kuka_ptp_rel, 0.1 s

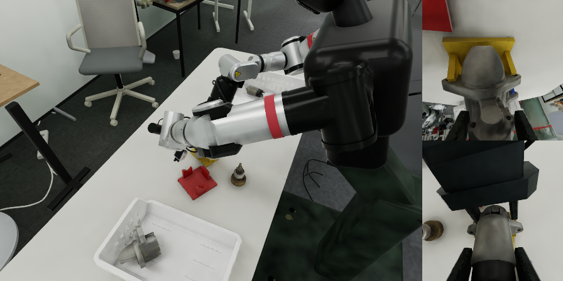R joints -53 -29 38 -88 130 -69 70, 394 -7 169, 17 43 -89, 93 -36 0, 49. L joints -80 35 -93 -44 151 46 27, 417 47 127, -4 -66 -75, 96 -24 16, 52. Camera 41 691 913, 31 -61 -73, -89 -45 0

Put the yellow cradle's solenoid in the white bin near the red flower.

R: PTP_REL {A1 -0.45, A2 -1.25, A3 0.83, A4 -1.09, A5 -1.05, A6 0.09, A7 1.28}
R: GRIP(6.3)
L: GRIP(10.4)
